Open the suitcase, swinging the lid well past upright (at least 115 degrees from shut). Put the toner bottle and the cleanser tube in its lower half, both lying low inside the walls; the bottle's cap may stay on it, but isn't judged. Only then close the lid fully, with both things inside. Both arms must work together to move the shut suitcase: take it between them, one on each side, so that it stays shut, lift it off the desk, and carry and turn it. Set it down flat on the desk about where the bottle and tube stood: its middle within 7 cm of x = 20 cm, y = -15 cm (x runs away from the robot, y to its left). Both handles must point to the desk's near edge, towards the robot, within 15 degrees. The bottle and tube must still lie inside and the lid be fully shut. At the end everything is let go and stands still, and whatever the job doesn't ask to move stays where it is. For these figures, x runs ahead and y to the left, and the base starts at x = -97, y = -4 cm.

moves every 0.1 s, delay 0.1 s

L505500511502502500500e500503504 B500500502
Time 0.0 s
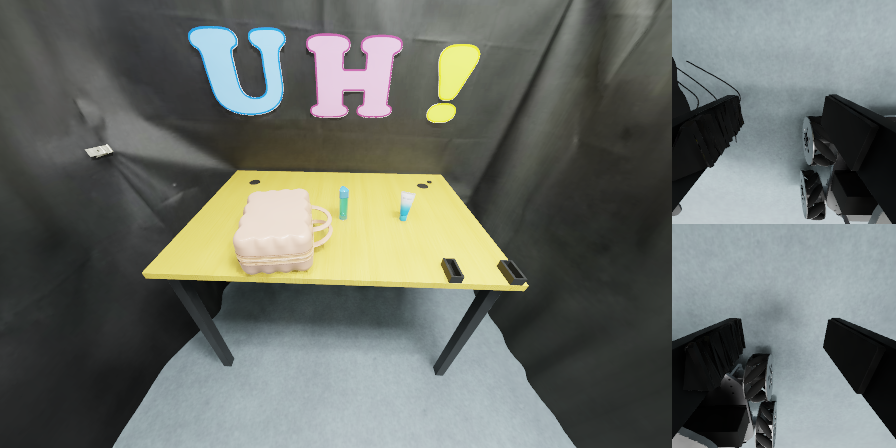C537 R606734251500600510600500496072e607620184 L391734237500599512600500499072e388613174

L518500542509506499500e500510514
L539496580518513498500e500519528
L560486613525519497500e501526542
L583469633531525497500e503529555
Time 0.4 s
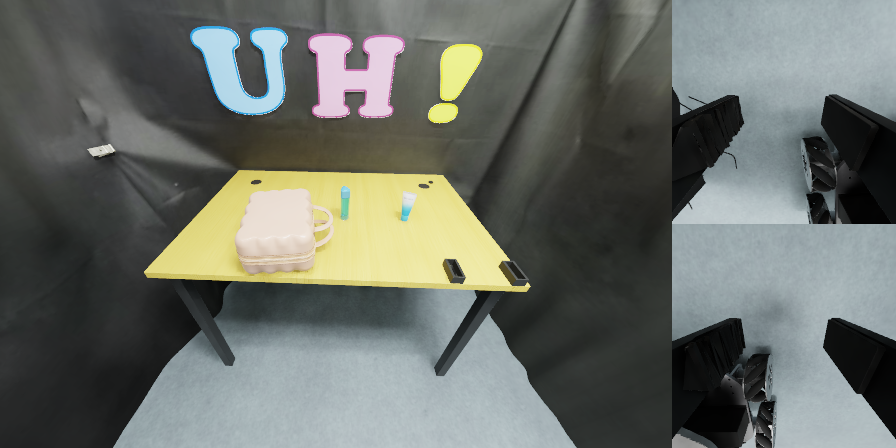C537 R606734248500600510600500496072e608620180 L404733256505596528599499484072e389618179

L554476583520516498500e502517536
L566464583522519497500e503516541
L603438610534531496500e504519564
L573452576524521497500e503512546
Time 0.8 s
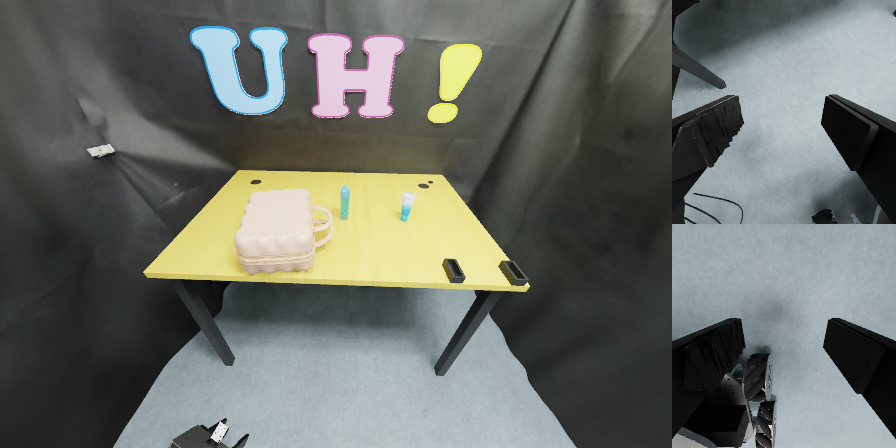C537 R606734248500600509600500496072e608620180 L437718299525578558588507453072e390626197

L575449558522523499500e505508548
L608426564532536500500e506506569
L619417555535543501500e508500581
L598437528530542506500e507492577
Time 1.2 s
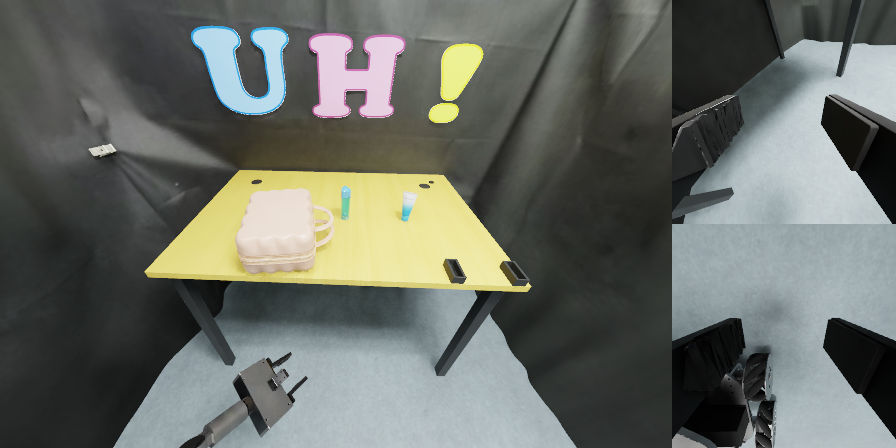C537 R607734247500600509600500496072e608620180 L479691325557549566559531426072e393630223

L574457512525538510500e506487569
L550476504520533513500e504483561
L529490502515526513500e504483549
L513499504511518511500e503485535
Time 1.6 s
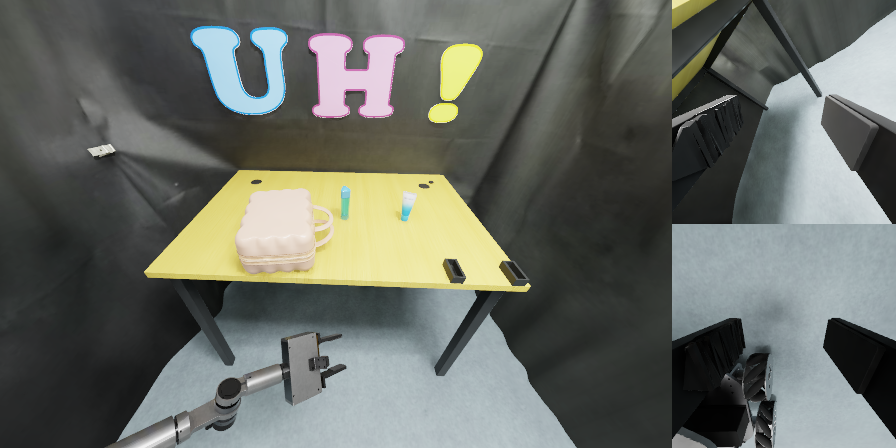C537 R607734247500600509600500496072e608620180 L508676328581541543510562422072e395625249

L504501504506510507500e502490521
L500500504502503503500e501496509
L499499503
L499499502
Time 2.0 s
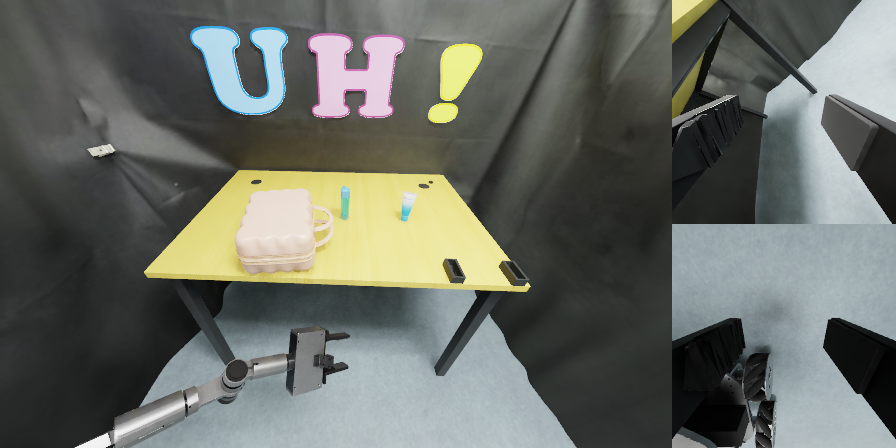C537 R607734247500600509600500496072e608620180 L511676328582545536494569428072e396622257

L499499502
L499499502
hold
hold
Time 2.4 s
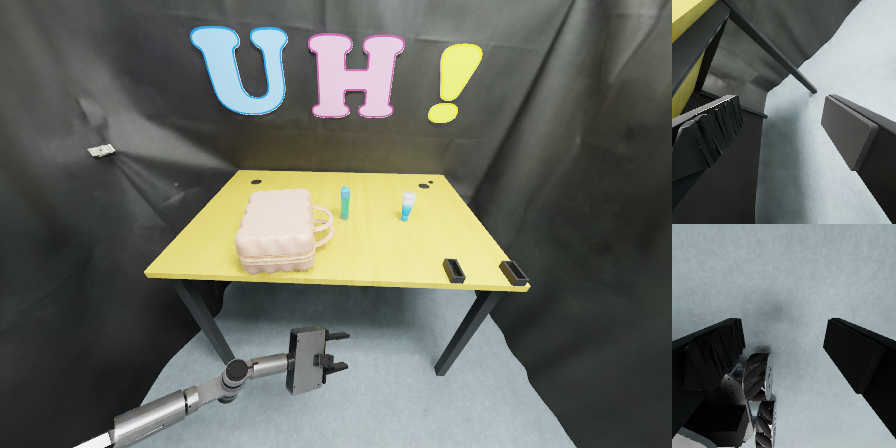C537 R607734247500600509600500496072e608620180 L511676328582545536494569428072e396622257

hold
L505495499500502499500e502499503
L520481495503506498500e507496509
L539462490506512497500e514491517
L555444482509518497500e521486525
L563431474513522497500e526480531
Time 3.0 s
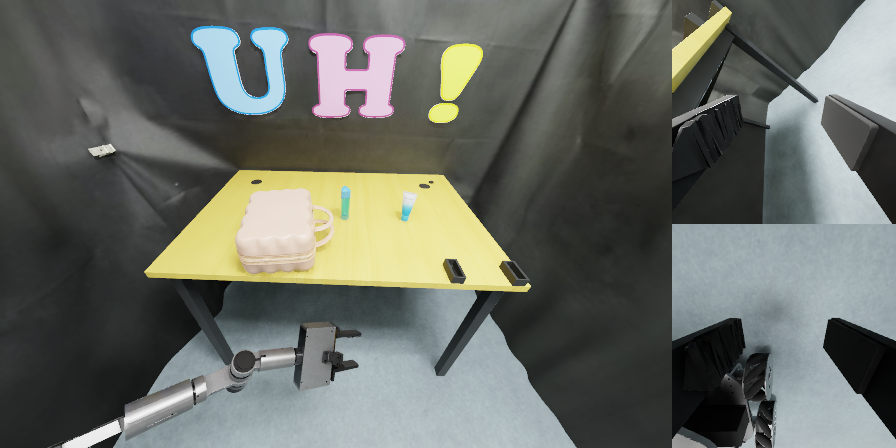C537 R607734247500600509600500496072e608620180 L521666325587541527487573432072e400619262

L565423464517527499500e530474535
L561422454519529501500e534466537
L553426449522530504500e535458538
L541437445525531508500e536451537
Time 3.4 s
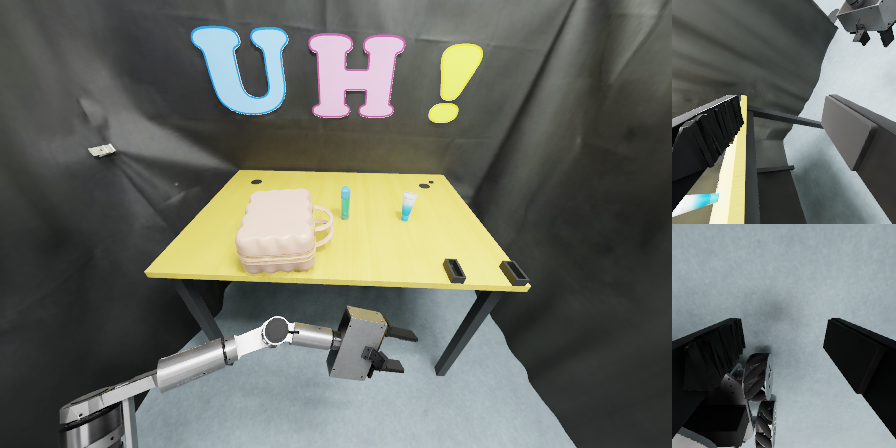C537 R607734247500600509600500496072e608620180 L547635307593537499465586462072e413607276

L528447449528529512500e535444534
L513460459531526515500e533439529
L501471472533523517500e530435524
L491478489534519519500e527433518
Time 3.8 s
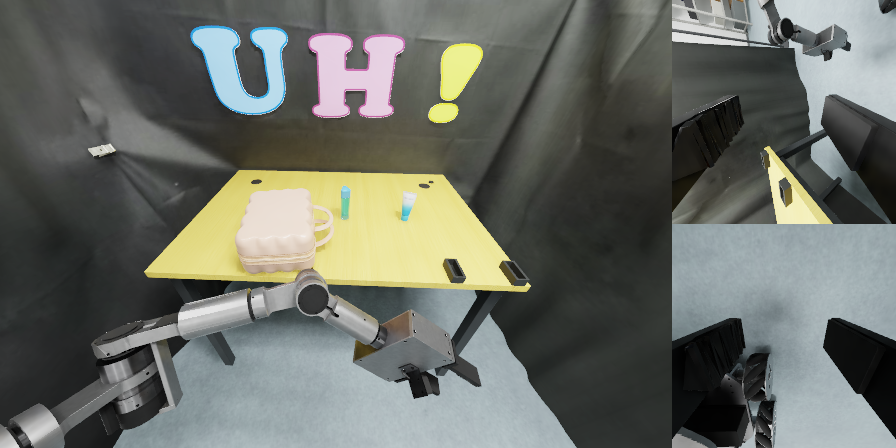C537 R607734247500600509600500496072e608620180 L556616286579559482443581517072e427584289

L483481505534514521500e524432511
L477480519534509520500e520434505
L475477529533505518500e515439500
L475474535530502516500e512446496
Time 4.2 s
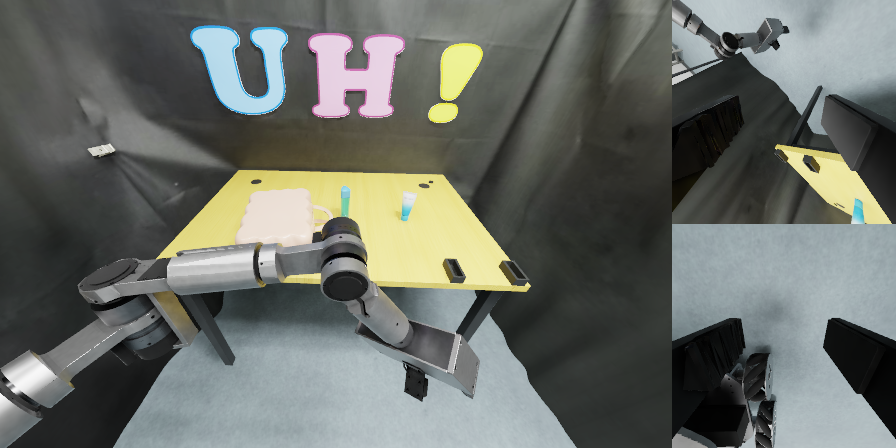C537 R607734247500600509600500496072e608620180 L548609289555583505432541560072e436557293

L477472535526499514500e510453494
L480473531522498511500e507462493
L485478523517499507500e504473494
L491486513509499504500e501484497
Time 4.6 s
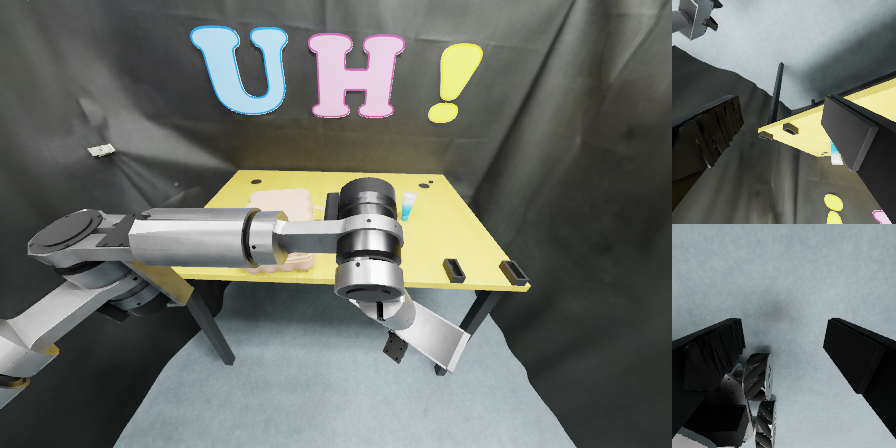C537 R607734247500600509600500496072e608620180 L539599303539585536427505568072e440540291

L497494505503499501500e501494498
L500498501
hold
hold
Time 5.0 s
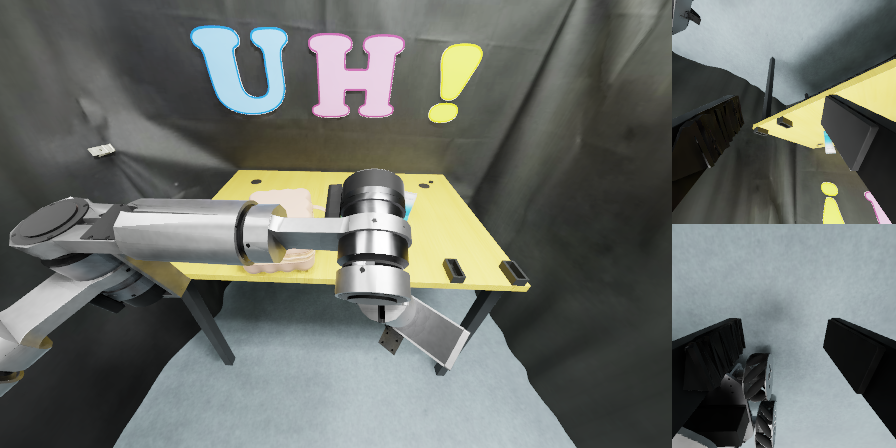C537 R607734247500600509600500496072e608620180 L537597305537583541426499568072e440536290

hold
R506500505501500499500e503501501
R522499520505501496500e510502506
R543496541511502491500e521503512
R562490560516502488500e531504518
R576480578520502486500e538503524
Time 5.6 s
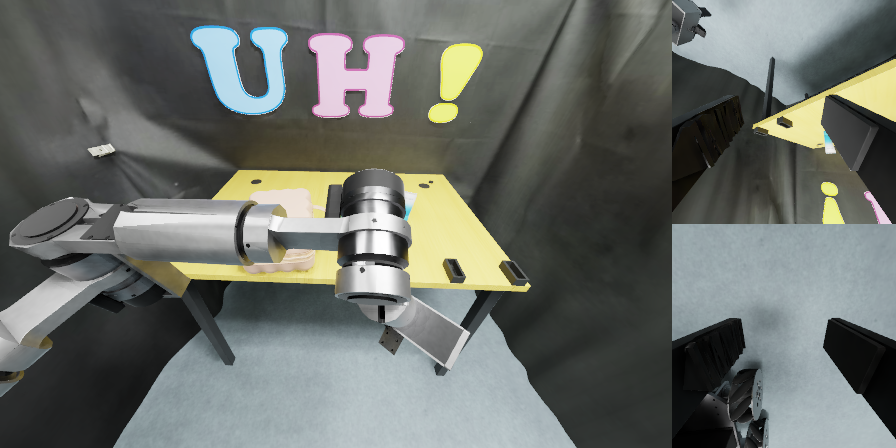C537 R620732259510597521599492493072e615621183 L537597305537583541426499568072e440536290

R585466593525501485500e545500530
R587449604528499485500e550496535
R585432609530497486500e553490539
R576414612532494487500e554484541
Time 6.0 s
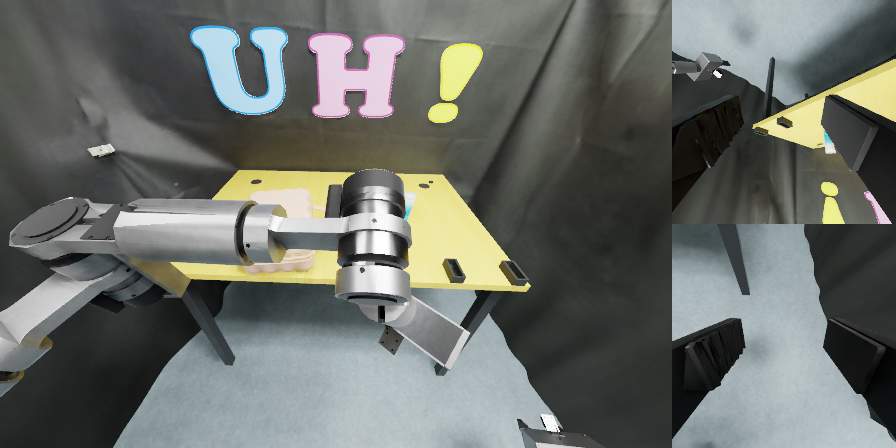C537 R655715299529578555596475485072e633620196 L537597305537583541426499568072e440536290

R565400608532491489500e552477542
R550390599531488491500e550471542
R536385588528485492500e546465540
R521387575524482493500e541462538
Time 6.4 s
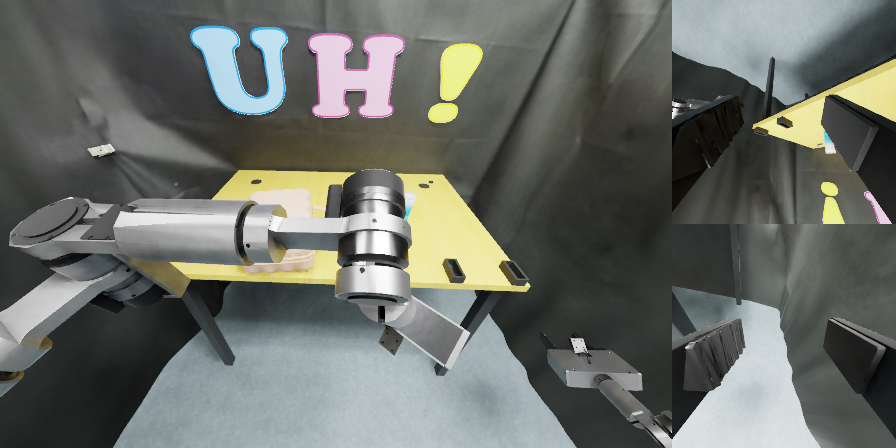C537 R680672343527540588594469485072e655610213 L537597305537583541426499568072e440536290

R511393560520482494500e534460534
R503405546515483494500e528461529
R498419534512485496500e522464524
R495435524508487496500e517469519
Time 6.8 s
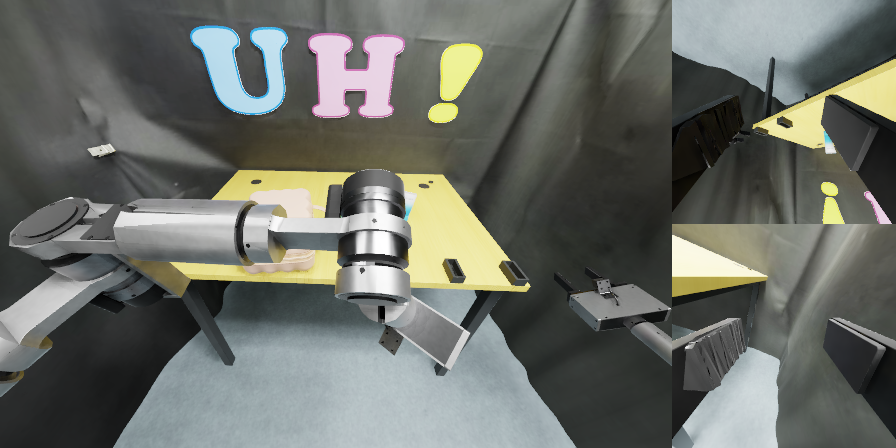C537 R683630367504513599593464501072e669595226 L537597305537583541426499568072e440536290

R496453515505491497500e511476513
R497473508503495498500e506486507
R499490503e502495503
hold
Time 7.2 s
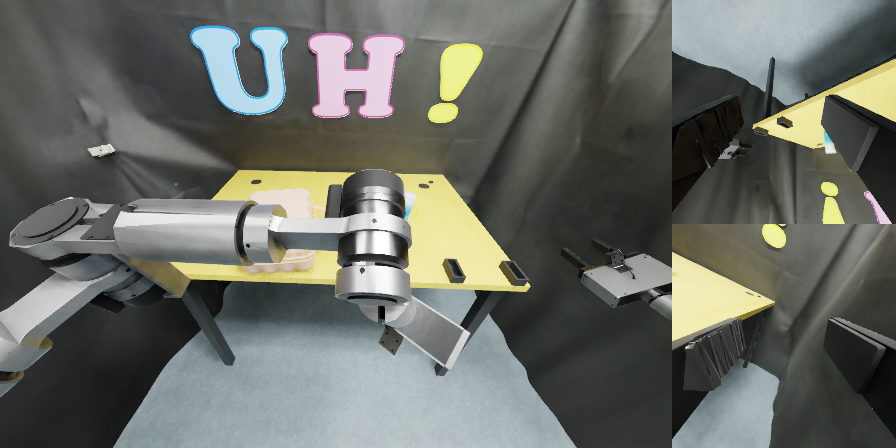C537 R682613373493506600591460509072e673586231 L537597305537583541426499568072e440536290

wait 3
B504497504
B508494507
B512491510
B514489511
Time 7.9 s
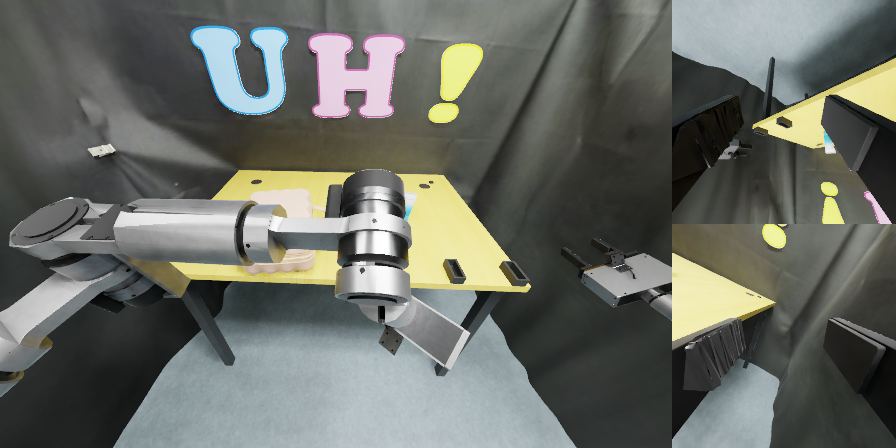C537 R682613374492506600591460509072e673586232 L537597305537583541426499567072e440536290

B515488513
B515487513
B515487513
B515487513
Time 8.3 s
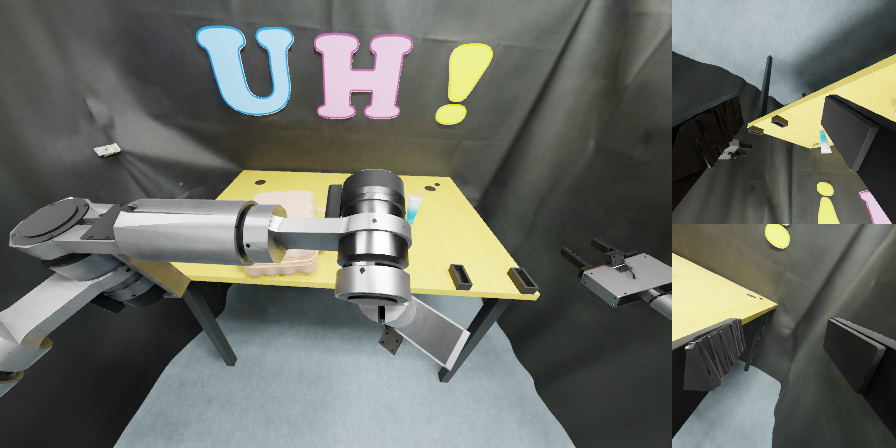C537 R680610374492506600591460510072e673582232 L536593305537583541426499567072e439533290

B515487513
B515487513
B515487513
B515487513
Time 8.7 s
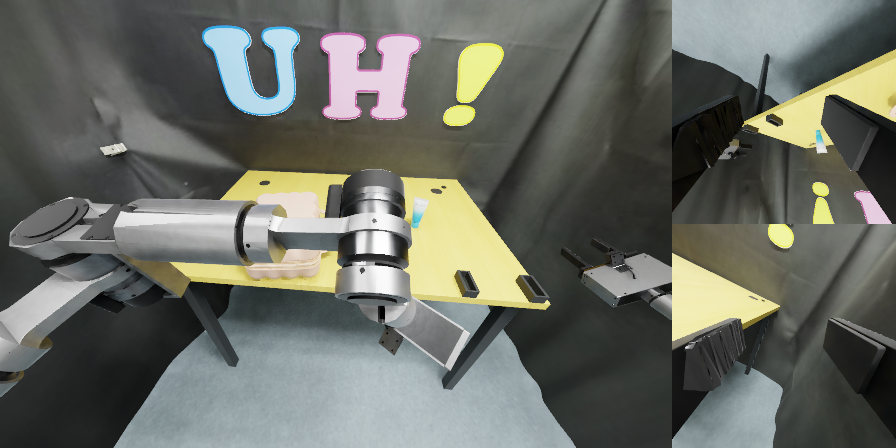C537 R679613376492506600591460509072e672586234 L535597307537583541426499567072e438536292

B515487513
B515488513
B515488513
B515488513
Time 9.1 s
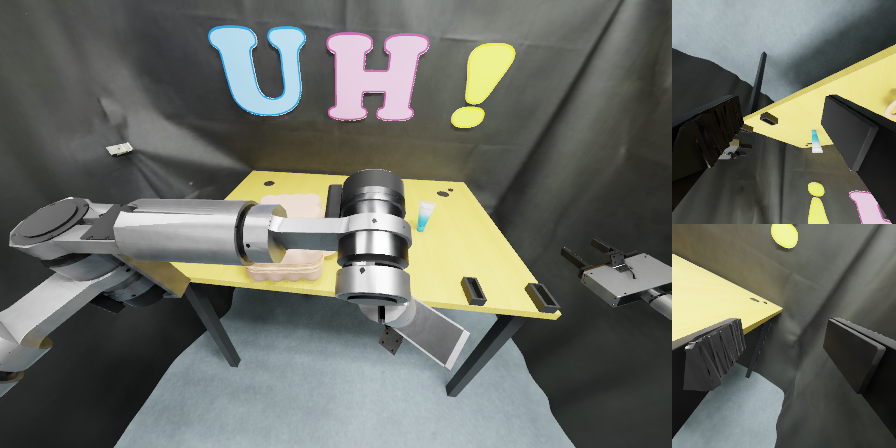C536 R680613380491506599591460511072e674586238 L537597309536583542425499566072e440536292

B515487513
B515487513
B515487513
B515487513
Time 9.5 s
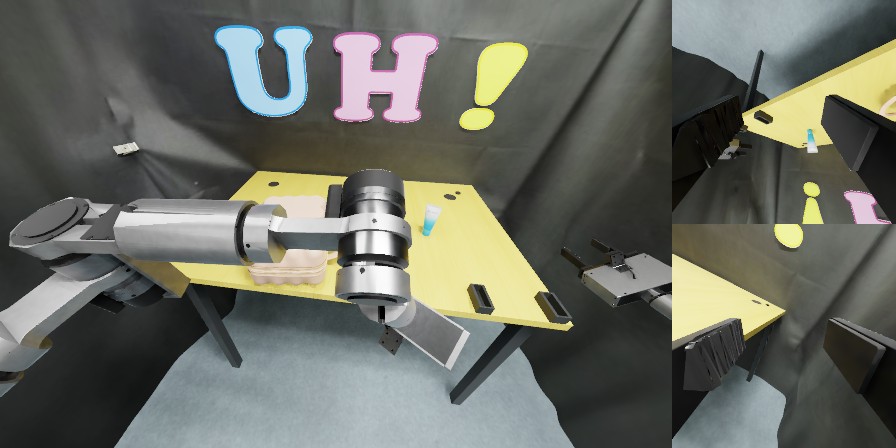C537 R679613376492506600591460510072e672585234 L535596307537583541426499567072e438536292

B515487513
B515487513
B515487513
B515487513
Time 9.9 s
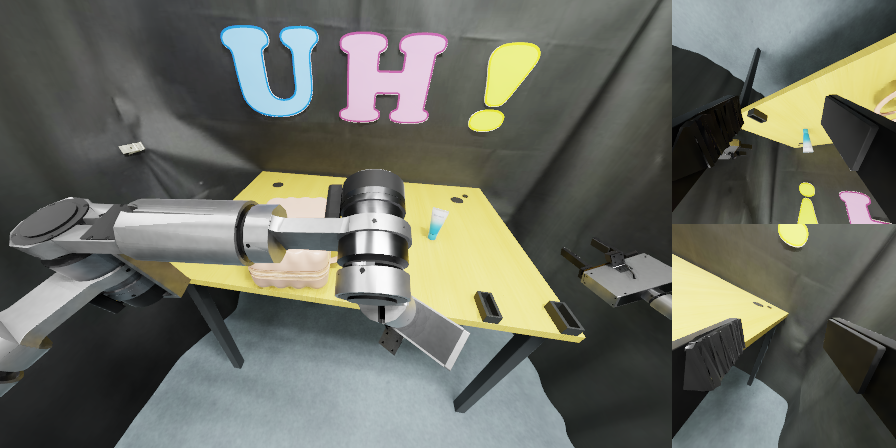C537 R678612377492506600591460509072e670585235 L533596308537583541426499567072e436535293

B515487513
B515487513
B515487513
B515487513
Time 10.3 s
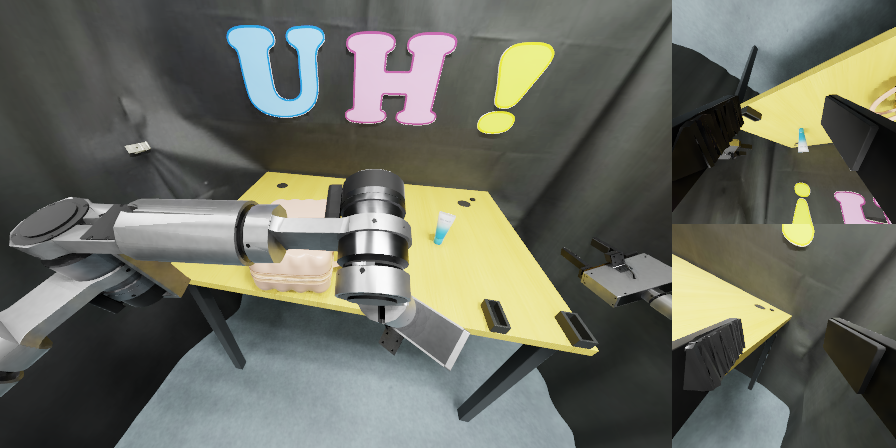C537 R681612378491506599591460511072e675585236 L537596307536583542425499566072e441535291

B515488513
B515488513
B515488513
B515487513
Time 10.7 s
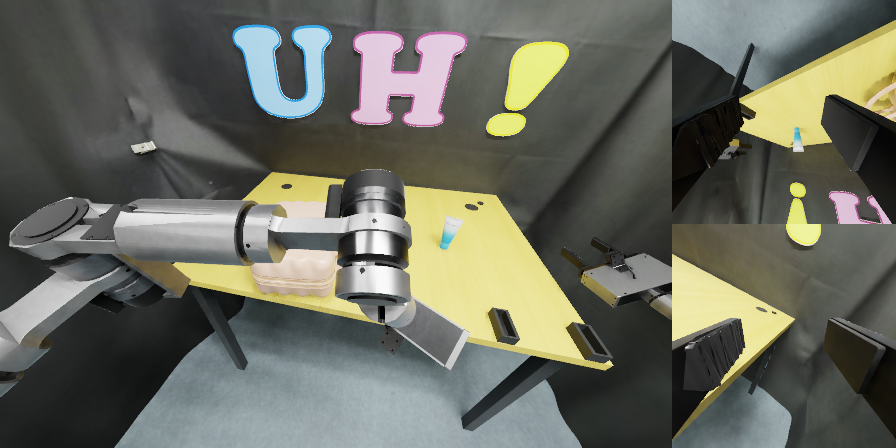C537 R676613374492506600591460509072e668585232 L531596305537583541426499567072e434536291

B515487513
B515487513
B515487513
B515487513
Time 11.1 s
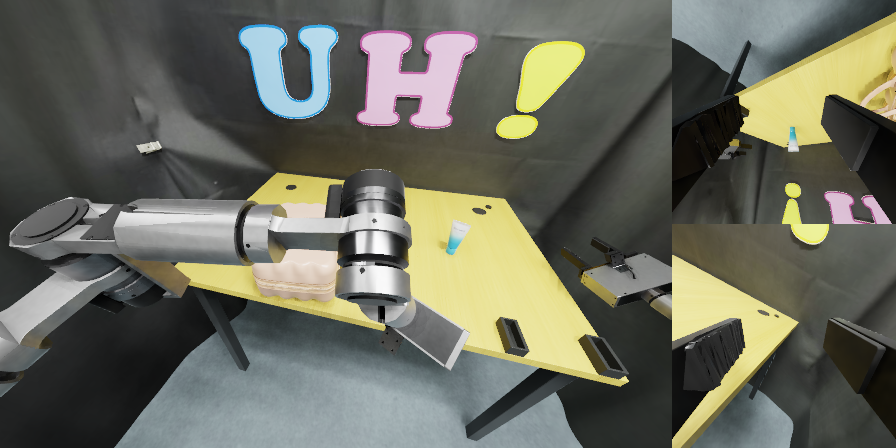C537 R679614378492506599591460510072e672587236 L535598308536583541426499567072e438537293

B515487513
B515487513
B515487513
B515487513
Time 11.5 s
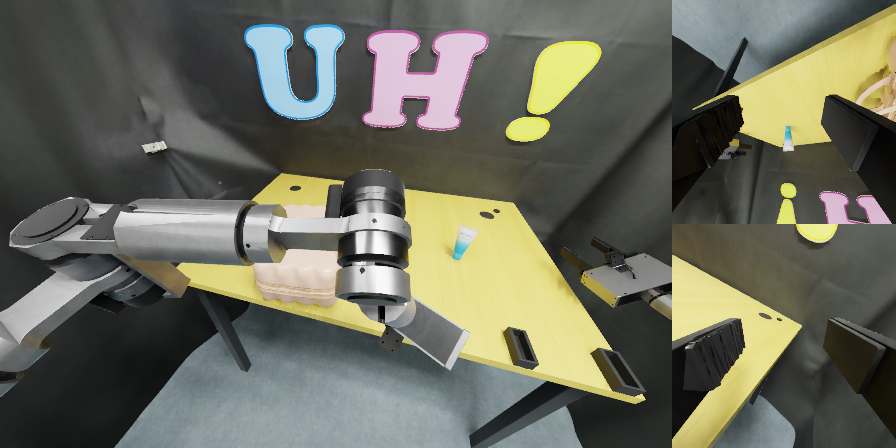C537 R680613376492506600591460509072e672586234 L536597307537583541426499567072e439536292

B515487513
B515487513
B515487513
B515487513
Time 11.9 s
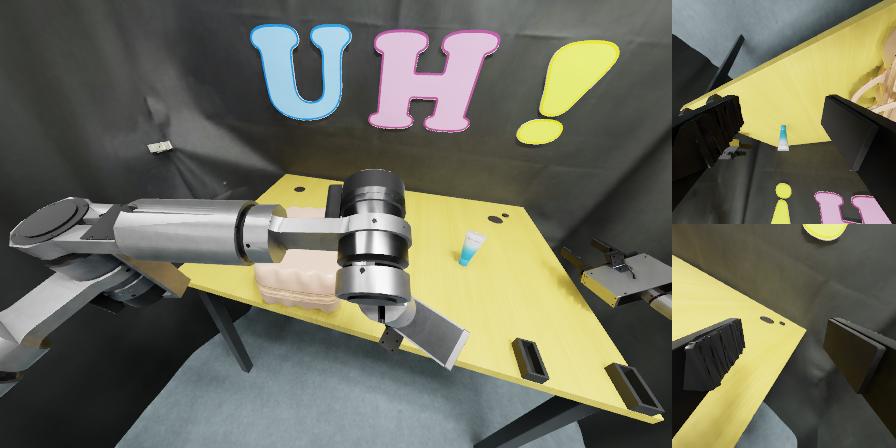C537 R680613372492506599591460510072e673585230 L536596303537583541426499567072e440536287

B514487513
B514487513
B514487513
B515487513
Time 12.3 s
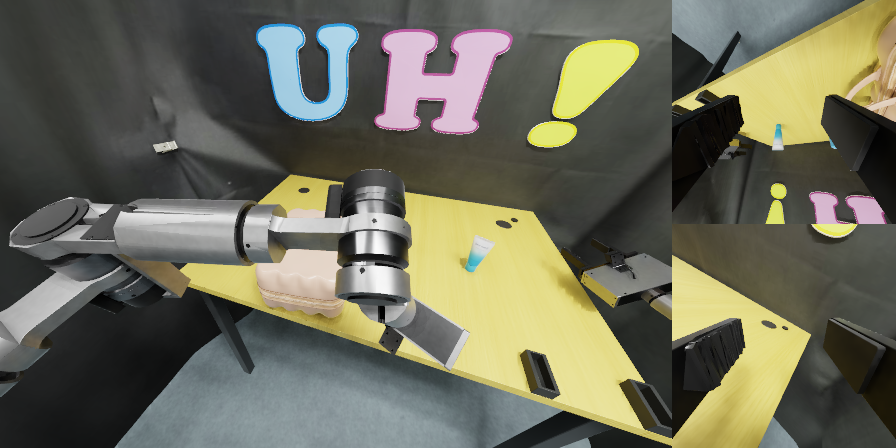C536 R678610382491506599591460510072e672582240 L534593312536583542425499567072e438533296

B515487513
B515487513
B515488513
B515488513
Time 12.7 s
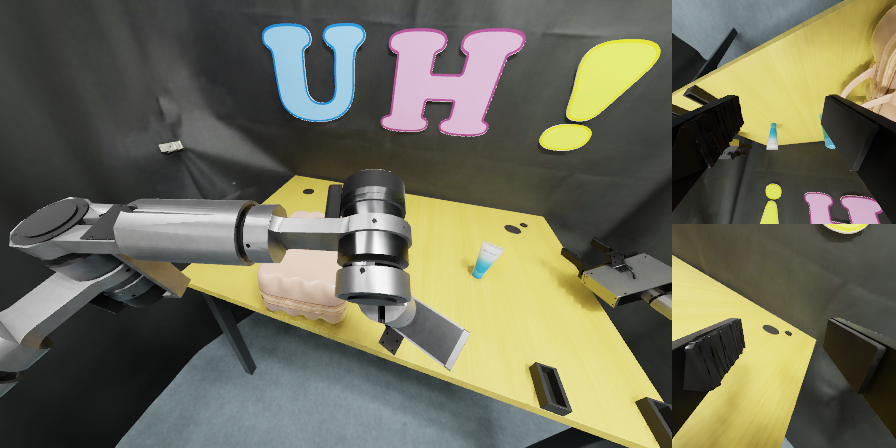C537 R680610378493506600591460509072e672582236 L535593310537583541426499568072e438533296

B515488513
B515487513
B514487513
B514487513
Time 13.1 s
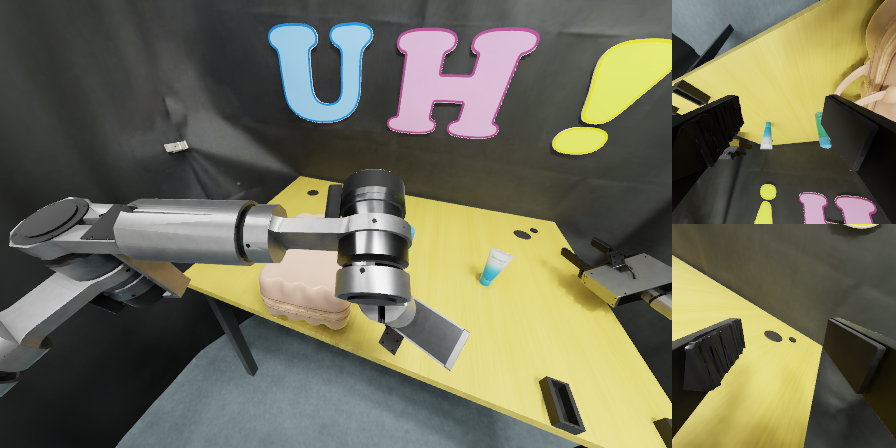C537 R679612375493506600591460509072e670585233 L534596307537583541426499568072e437535293

B514487513
B515487513
B515487513
B515487513
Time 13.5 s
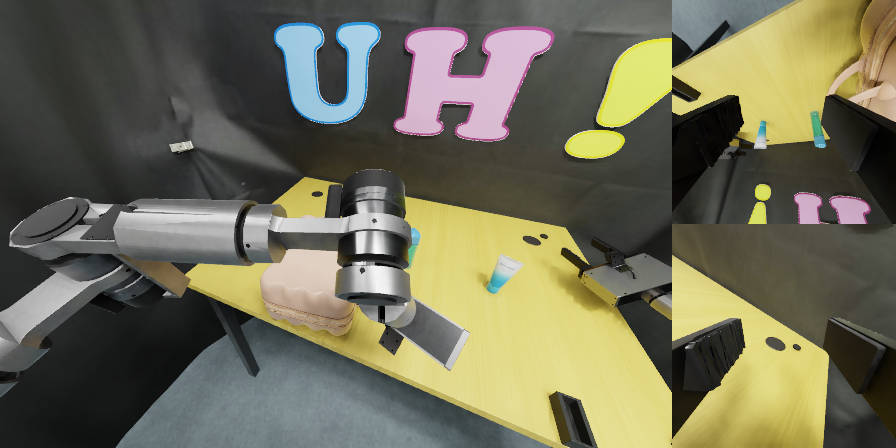C536 R678608381491506599591460510072e671581239 L534592311536583542425499566072e437531295

B515487513
B515487513
B515487513
B514487513
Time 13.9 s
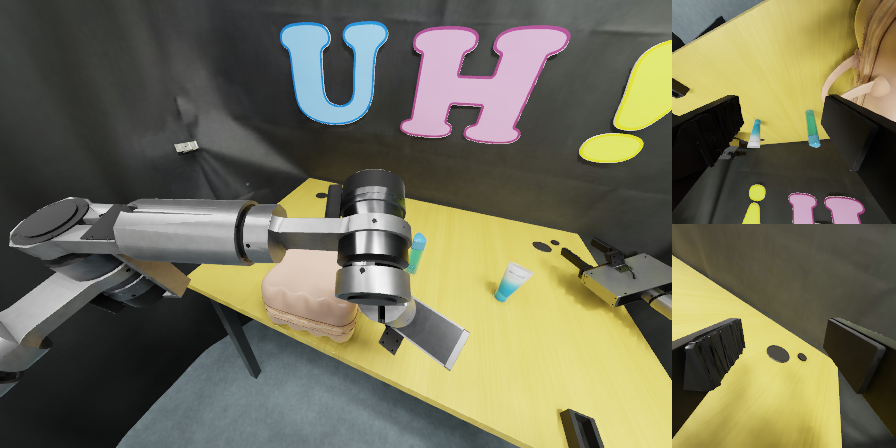C537 R678609375492506600591460509072e670582233 L533593306537583541426499567072e437532291

B514487513
B514487513
B515487513
B515487513
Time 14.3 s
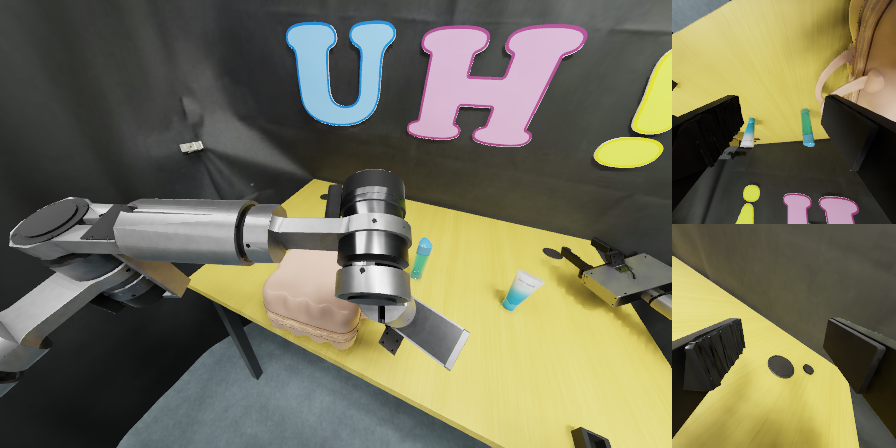C537 R679613376493506600591460509072e671586234 L535597308537583541426499567072e438536293

B515487513
B515487513
B514487513
B514487513
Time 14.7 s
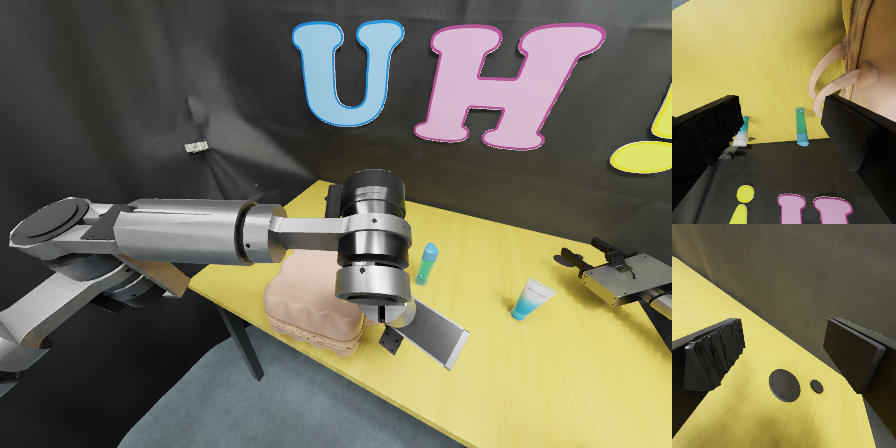C537 R680612376493506600591460509072e671584234 L535595308537583541426499568072e438535294

B514487513
B514487513
B515487513
B515487513
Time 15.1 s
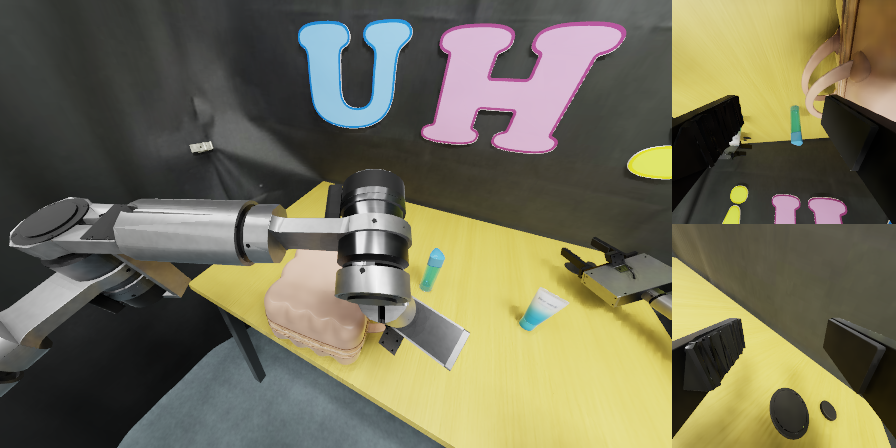C537 R676615378492506600591460509072e668587236 L532598309537583541426499567072e435538294

B515487513
B515487513
B514487513
B510491509
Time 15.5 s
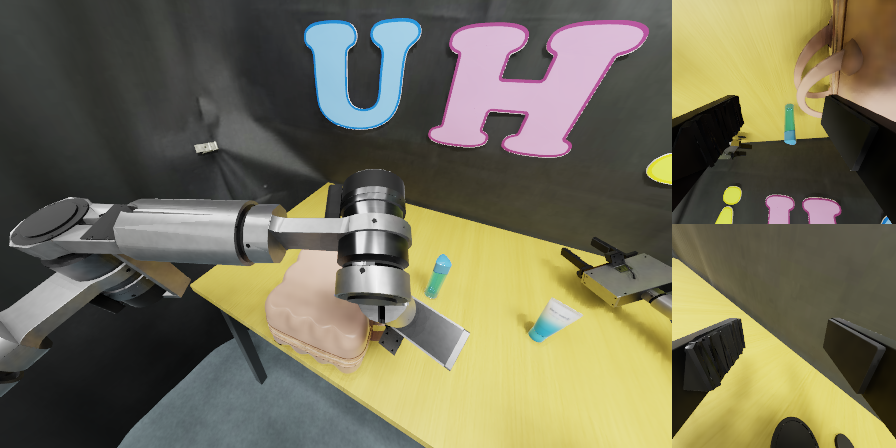C537 R677612374492506600591460509072e669585232 L533596305537583541426499567072e436535291

B506494506
hold
hold
hold
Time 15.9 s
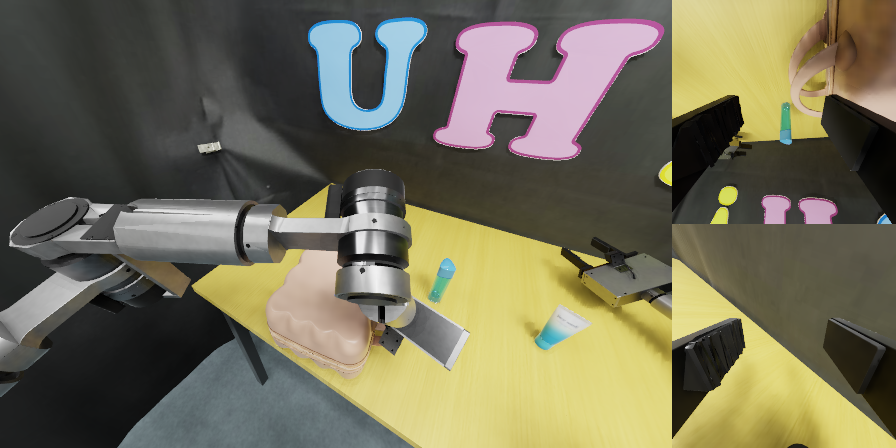C536 R680613376493506600591460509072e672585234 L536596308537583541426499568072e439536294

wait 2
R498500499499498500500e502497500
R491502496498494499500e504491500
R483503491497490497500e508484500
R476505486496486496500e510477500
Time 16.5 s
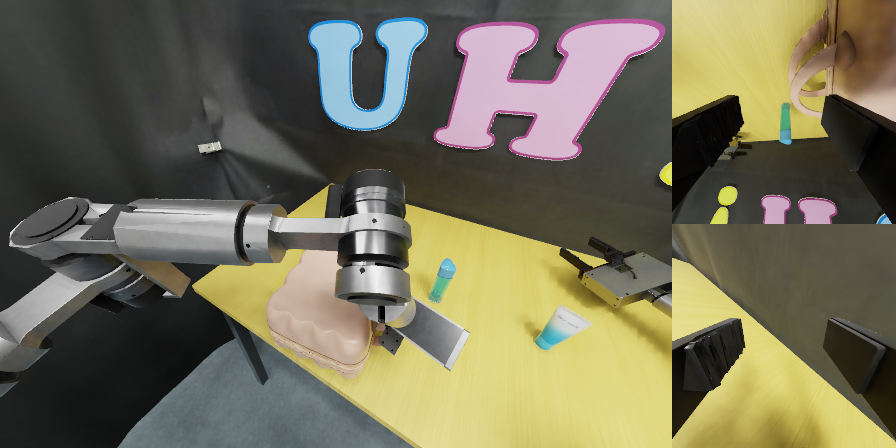C536 R677613375487507599590460515072e673582234 L536596308537583541426499568072e439536294

R470507479494482495500e512470502
R466509472492479495500e512464504
R464512464490476496500e510460507
R464512457488475496500e508457511
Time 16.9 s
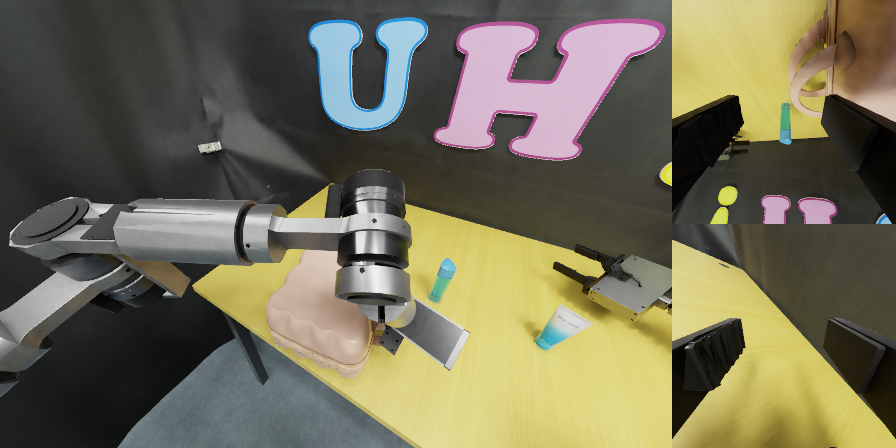C536 R663615365459518590579458544072e677569235 L536596308537583541426499568072e439536294

R465509452486475497500e505455513
R467508447484475498500e501456517
R472503445485476498500e497459520
R475500443484477499500e493461523
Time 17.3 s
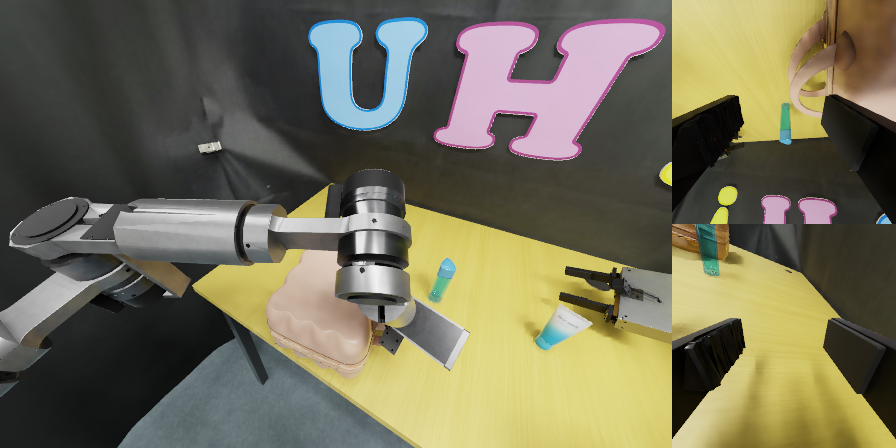C536 R647618344430535563555469578072e679552241 L536596308537583541426499568072e439536294

R480497445483478500500e490465525
R484493451485481501500e488471525
R487493458486484500500e488476522
R490493466488487500500e489481518
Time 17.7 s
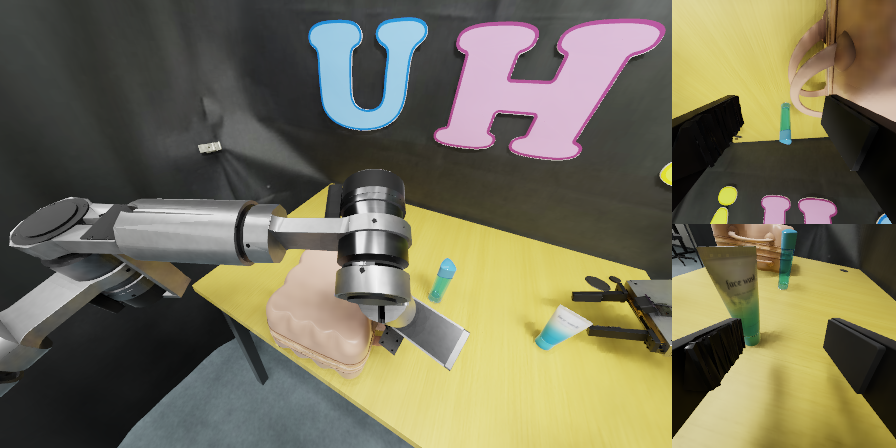C536 R638616322415544530528490595072e676538251 L536596308537583541426499568072e439536294

R493493476492491501500e491487514
R497496486495495500500e495493508
R500499495e498497503
hold
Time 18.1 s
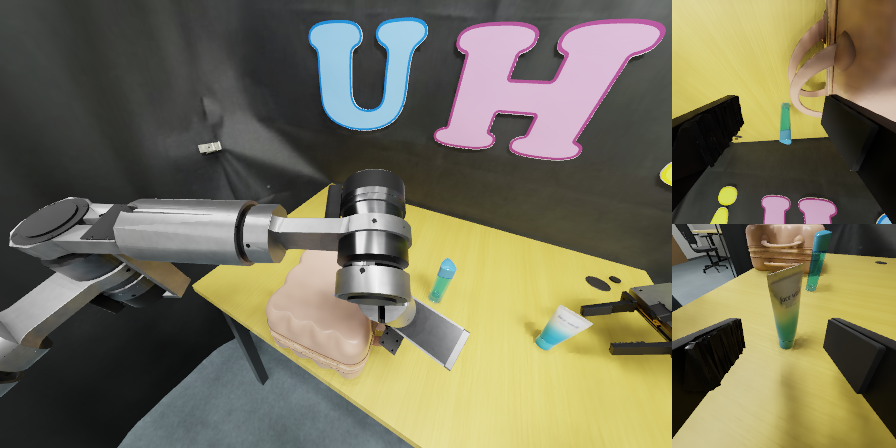C536 R636613313412545515517500599072e673533256 L536596308537583541426499568072e439536294

hold
hold
hold
R496504501 L500505505500500501483
R492509502 L501510508500500501483
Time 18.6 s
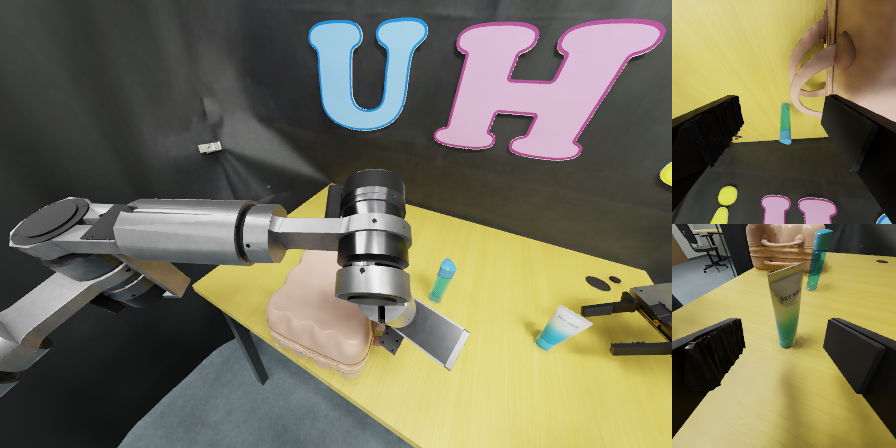C536 R636613313412546515517500599072e672533256 L536597308537583541427499568066e439536294

R490511502 L501511509500499500494
R491511502 L500511509
R491510502 L500511509
R493508501 L500509507500499500500
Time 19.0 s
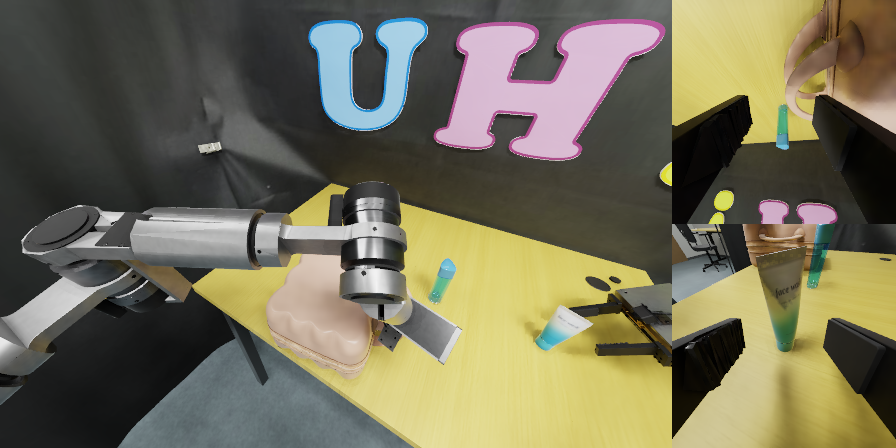C536 R632617314412546515517500599072e672535257 L536601312537583541426499567056e439538294

R492507501 L501509506500499500491
R491506501 L502510506499499501491
R491506501 L502510506
R492505502 L502509505
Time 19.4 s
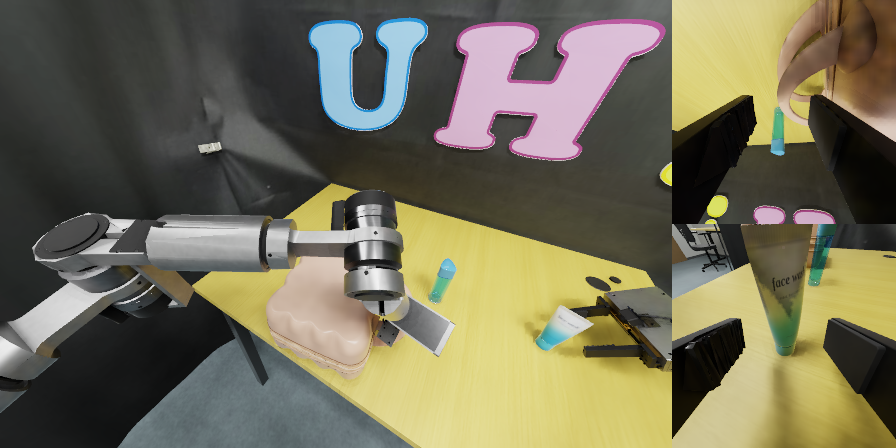C536 R628620315412546515517500599072e671536259 L537605315535584541425499566048e439541294

R493505501 L502508505
R493504501 L502507504
R493504501 L501506503
R494503501 L501506503
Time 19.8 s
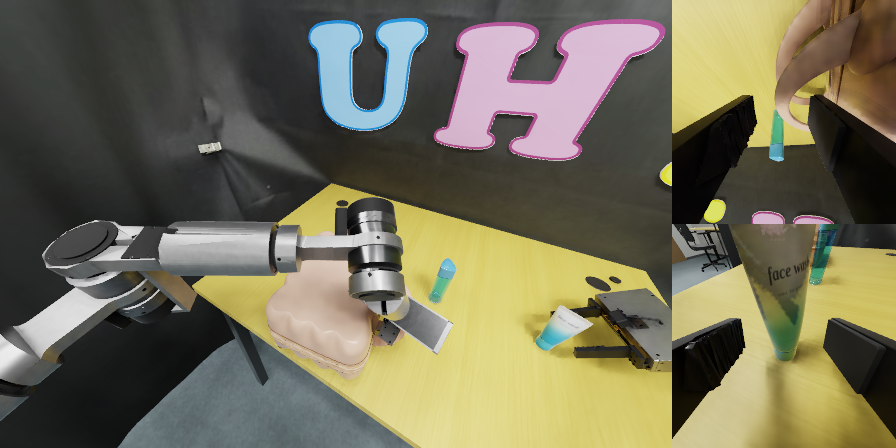C536 R626623316412546515517501599072e671536260 L537608317535584541425499566047e440543294

R496503500 L501504503
R496502501 L501504502
R496501501 L501504502
R496501500 L501504502
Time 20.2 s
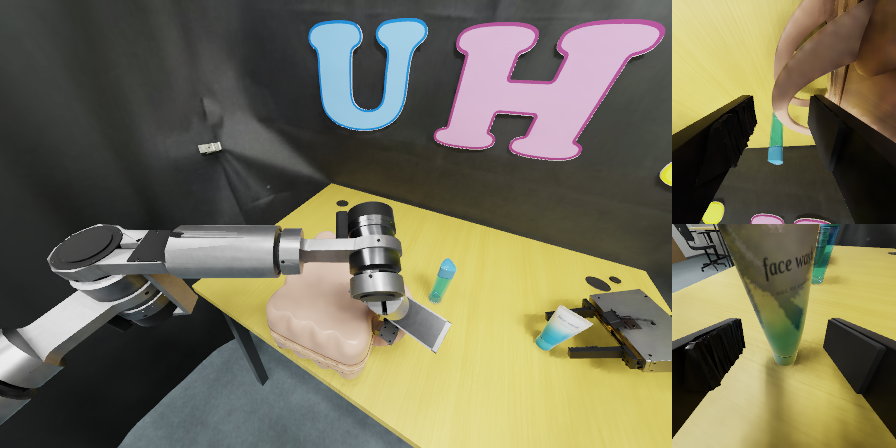C536 R624624316412546515517501599072e670536260 L538610318535584541425499566047e441544294

R497501500 L501504502
R497500501 L501504501
R497501501 L501503501
R497501500 L501503501
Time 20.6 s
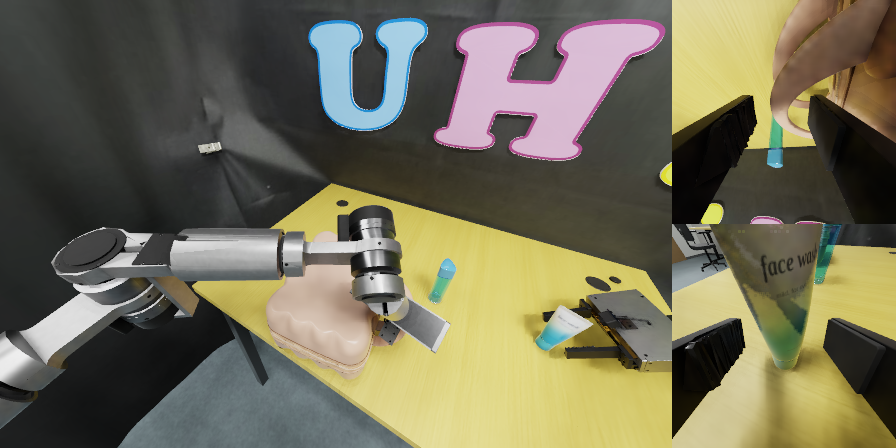C536 R622624316412546515517501599072e670536261 L538611319535584541425499566047e441545294

R497500500 L501503501
R498500500 L501502501
R498501500 L501502501
R498501501 L501502501
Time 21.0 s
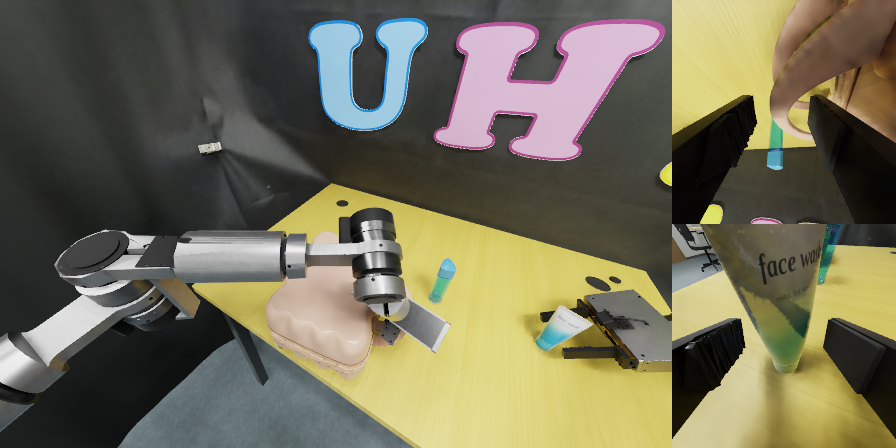C536 R621624316412546515517501599072e670536261 L539612319535584541425499566047e442545293

R498500501 L501502501
L501502501
L500502501
L500502501
